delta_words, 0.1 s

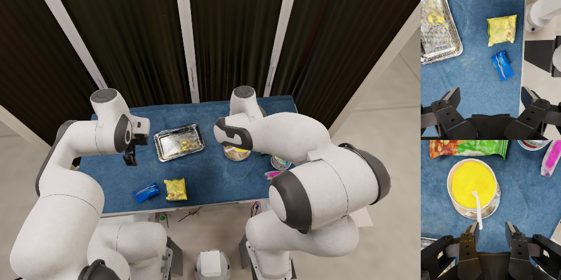R 102 910 555, 1 100 2, 43 1 -90, 37. L -309 794 434, -3 100 -1, 6 0 -100, 85. Camera 1099, -2 85 53, 100 3 0

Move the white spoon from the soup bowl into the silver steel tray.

R left 20 down 35 away 16 tipnear 1 ccw 4 open 1
